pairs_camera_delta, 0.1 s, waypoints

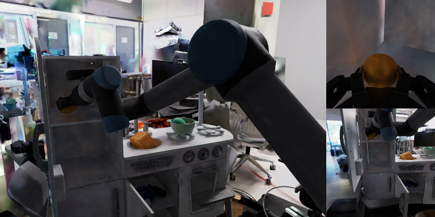R -353 -13 901, -68 28 68, 66 -17 73, 51. Camera 642, 0 -98 -21

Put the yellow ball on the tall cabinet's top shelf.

position x=-4 y=+4 z=+3 rotation rx=-0.4 ry=+0.1 rz=+0.8 grip=-40
